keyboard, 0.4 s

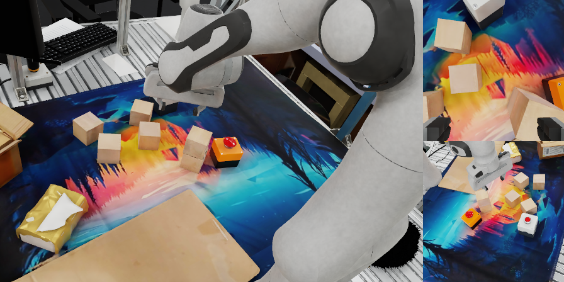R 61 613 738, -3 100 1, 100 3 6, 77. Camera 789, 16 68 71, 97 -23 0

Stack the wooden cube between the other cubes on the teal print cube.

> a36 f26 w17 q2
